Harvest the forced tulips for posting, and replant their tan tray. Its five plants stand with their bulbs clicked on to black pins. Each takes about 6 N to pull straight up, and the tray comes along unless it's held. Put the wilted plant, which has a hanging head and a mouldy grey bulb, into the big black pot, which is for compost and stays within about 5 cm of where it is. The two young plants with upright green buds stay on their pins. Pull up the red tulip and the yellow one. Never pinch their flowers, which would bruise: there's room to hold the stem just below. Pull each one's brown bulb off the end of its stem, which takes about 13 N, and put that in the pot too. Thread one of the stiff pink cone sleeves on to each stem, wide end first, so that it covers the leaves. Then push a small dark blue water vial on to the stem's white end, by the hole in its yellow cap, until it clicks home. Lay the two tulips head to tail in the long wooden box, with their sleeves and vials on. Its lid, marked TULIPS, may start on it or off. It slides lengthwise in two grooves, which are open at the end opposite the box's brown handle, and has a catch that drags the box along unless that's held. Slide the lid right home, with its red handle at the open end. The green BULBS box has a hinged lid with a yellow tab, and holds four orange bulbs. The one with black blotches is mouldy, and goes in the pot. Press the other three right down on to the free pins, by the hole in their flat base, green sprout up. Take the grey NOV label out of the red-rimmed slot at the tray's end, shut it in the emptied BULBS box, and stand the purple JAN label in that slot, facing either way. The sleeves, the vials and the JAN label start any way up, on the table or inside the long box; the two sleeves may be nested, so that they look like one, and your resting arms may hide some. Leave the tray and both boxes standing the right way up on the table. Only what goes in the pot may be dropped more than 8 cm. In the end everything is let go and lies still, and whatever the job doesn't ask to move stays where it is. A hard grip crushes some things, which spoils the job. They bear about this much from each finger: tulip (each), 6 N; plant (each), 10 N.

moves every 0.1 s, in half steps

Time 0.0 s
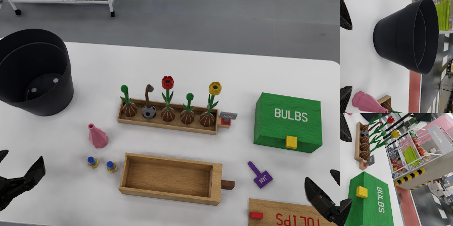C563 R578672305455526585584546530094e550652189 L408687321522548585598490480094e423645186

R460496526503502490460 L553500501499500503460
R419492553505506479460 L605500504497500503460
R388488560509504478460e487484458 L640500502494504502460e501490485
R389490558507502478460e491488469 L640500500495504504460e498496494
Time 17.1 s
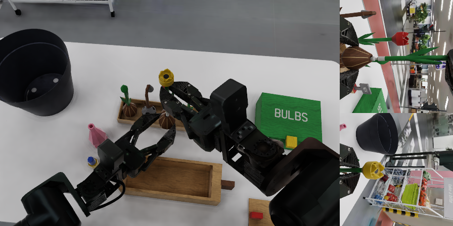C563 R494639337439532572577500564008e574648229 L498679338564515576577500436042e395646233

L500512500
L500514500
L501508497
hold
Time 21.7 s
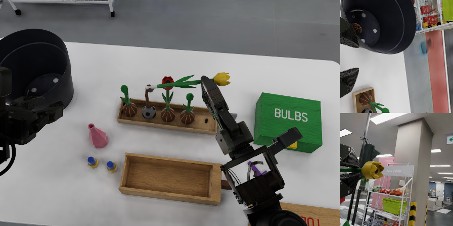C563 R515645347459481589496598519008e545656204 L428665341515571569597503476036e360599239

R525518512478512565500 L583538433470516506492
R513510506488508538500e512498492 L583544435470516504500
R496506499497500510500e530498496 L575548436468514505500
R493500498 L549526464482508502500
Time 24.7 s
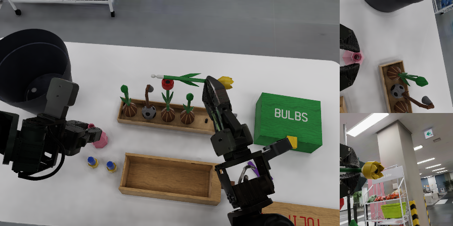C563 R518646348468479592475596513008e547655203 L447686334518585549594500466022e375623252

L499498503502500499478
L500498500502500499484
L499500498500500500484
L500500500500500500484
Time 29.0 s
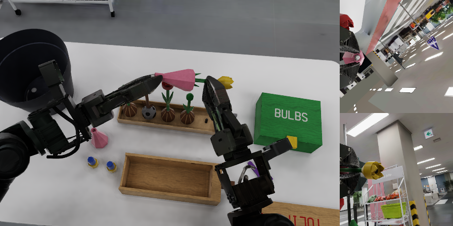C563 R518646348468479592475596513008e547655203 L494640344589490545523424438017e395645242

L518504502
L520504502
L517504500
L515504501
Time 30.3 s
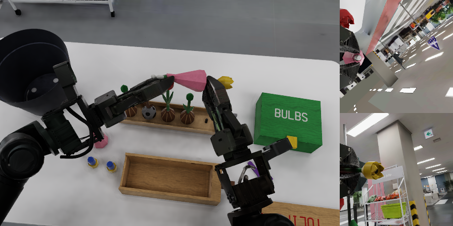C563 R518646348468479592475596513008e547655203 L500641345589490545523424439017e399647243

L500500500500500500514
L500500500500500500512
L500500500498500501505
hold
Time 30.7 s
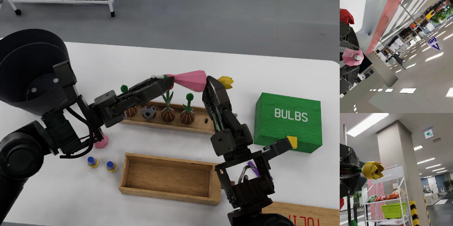C563 R518646348468479592475596513008e547655203 L500641345589491545523424439029e399647242

hold
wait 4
L469504485
L439506470
Re534498499 L420536460502498518500
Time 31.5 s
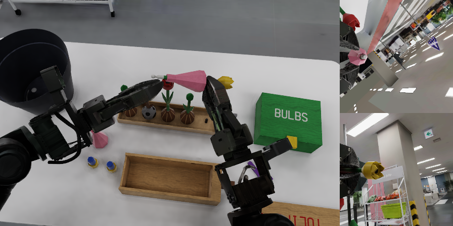C563 R518647348468479593475596513008e548655203 L492643341589492545524425439029e393644238

Re545496501 L418556452503496533500
R495498498 L417574449505494545500
L415584445506494553500
Re544494504 L416586442504494556500
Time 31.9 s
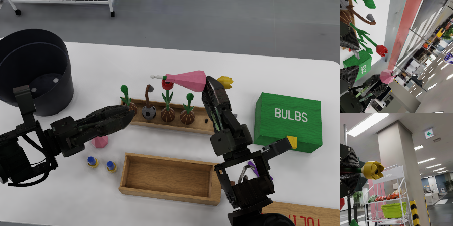C563 R518646348468479592475596513008e552655203 L475659331585521549550440438029e378634226

Re557492506 L416584442504494556500e446440442
R497502497 L416584440504496556500e458442445
L416584440503496556500
L416586440502494554500
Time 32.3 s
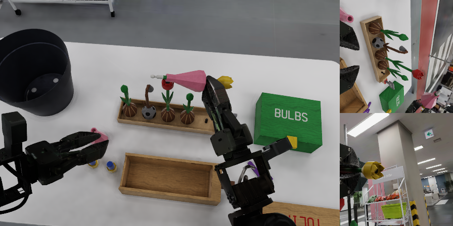C563 R518646348467479592475596513008e557654204 L456676320567551554573468440029e369622216

Re548492509 L418586440504494554500
Re548490511 L419586437502496554500
R496500499 L421584436502496554500
L455548463502498531500
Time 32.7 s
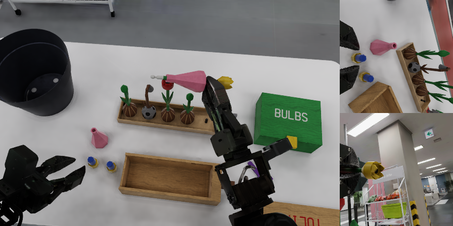C563 R518646348467479592475596513008e562654205 L440692310541570558582499443029e365614210

L495516480498502507500
L501502497
Le504506494
Le504506494
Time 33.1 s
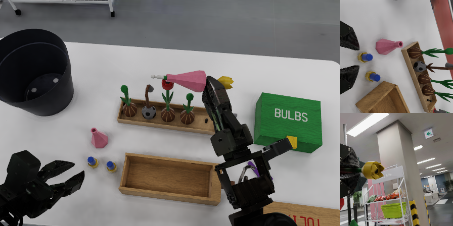C563 R518646348468479592475596513008e563653205 L439694308540571558582500442029e365614210

hold
hold
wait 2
L511514513
L517526524
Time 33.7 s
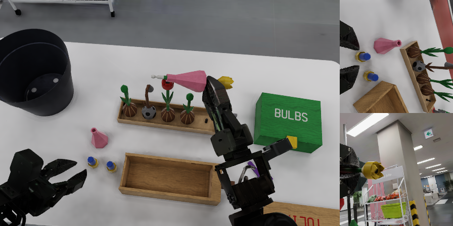C563 R518646348468479592475596513008e563653205 L441695310541571558581500442029e366616211

L512528523
L511524519
L510522516
L508520512
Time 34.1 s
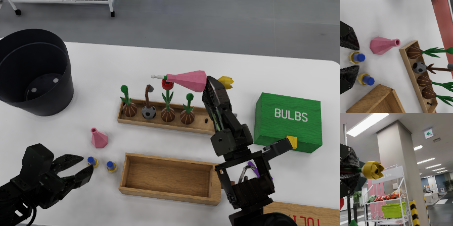C563 R518646348468479592475596513008e563653205 L443699314541571558582501442029e368621215

L507516508
L506512506
L506512506
L506514506
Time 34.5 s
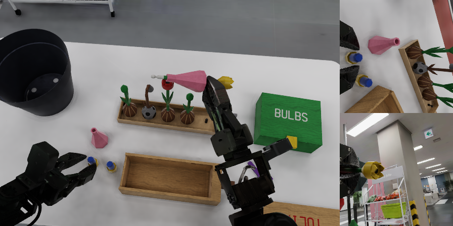C563 R518646348468479592475596513008e563653205 L444701316541571558582501442029e370623217

L506514504
L504512505
L503508501
L500504500
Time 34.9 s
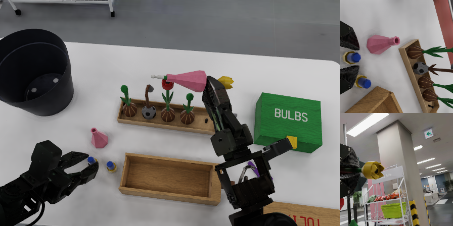C563 R518646348468479592475596513008e563653205 L445703317541571558582501442029e371625218

L499504498
L499504498
L499504498
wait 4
L500500500500500500470
L500500500500500500470
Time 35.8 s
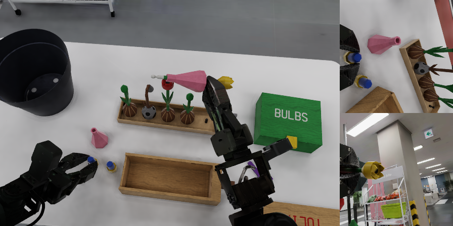C563 R518646348468479592475596513008e563653205 L445703317540571558582501442019e371625217

L500500500500500500479
L499500498499500498482
L499500498499500498482
L498500501500498500482
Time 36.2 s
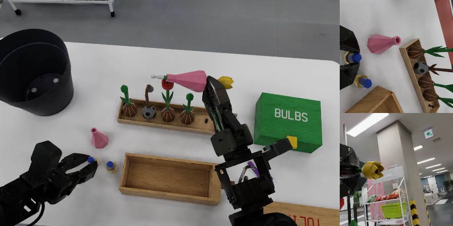C563 R518646348468479592475596513008e563653205 L445703317541571558582500442018e371625217

L501470502
L503440501499500498490
L523410524499496473490
L539402539496488451490
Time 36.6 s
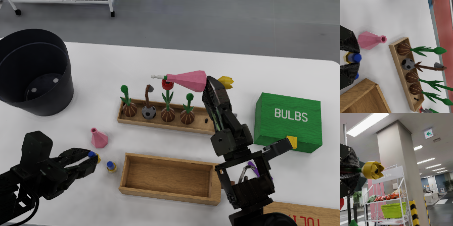C563 R518646348468479592475596513008e563653205 L449691318549566557582487444018e370624217

L541400551496484444490
L540400554497484442490
L541398556497484442490e543552496
L542402553495484443490e551556501
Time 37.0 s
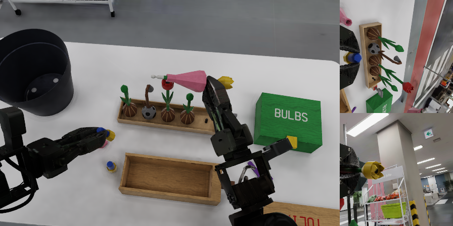C563 R518646348468479592475596513008e563653205 L458673326565548559576455453018e376631215

L544398553494486441490
L543400551494486441490
L542400553495484443490
L545404550495484443490
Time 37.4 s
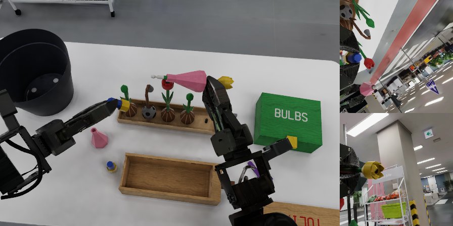C563 R518646348468479592475596513008e563653205 L469650337573517566550421465018e389643218

L546402548494486441490
L546404548494486439490
L527444529496492465490
L509484507499498492490
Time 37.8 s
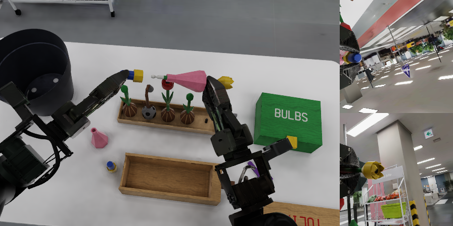C563 R518646348468479592475596513008e563653205 L476636344571496571525408470018e401650220

L497498503
hold
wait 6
L508500499
L516502499501498504490
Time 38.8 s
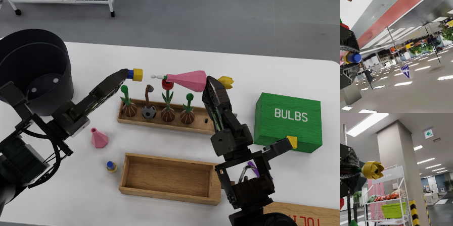C563 R518646348468479592475596513008e563653205 L476636345570497572526408470018e402650221

L527502497499498504490
L528500495499498504490
L528500496
L529504498
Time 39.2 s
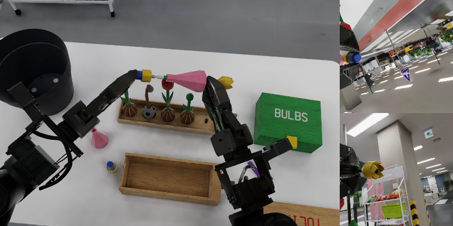C563 R518646348468479592475596513008e563653205 L481636345569499573530409470018e404651221

L528506501
L523506500
L519504500e498500505
L519504500e493498505
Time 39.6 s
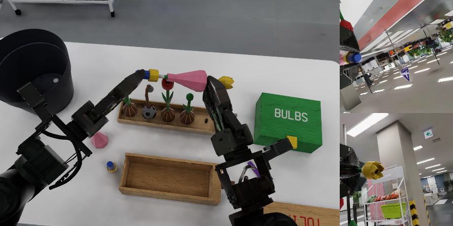C563 R518646348468479592475596513008e563653205 L484637345568499573530409471018e406652221

L522506497
L521506495
R495502498 L521508495
R495502498 L517506494
